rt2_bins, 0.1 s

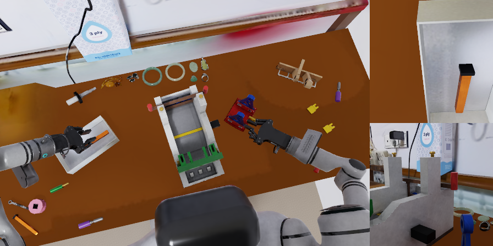R 297 -250 63, 68 69 -25, 71 -70 1, 15. L 371 262 82, 25 -60 -76, 93 37 1, 25. Camera 118 7 975, 25 -6 -97, -22 -97 0

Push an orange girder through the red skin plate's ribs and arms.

0 128 128 128 128 128 128 200 127 131 124 133 129 130 155
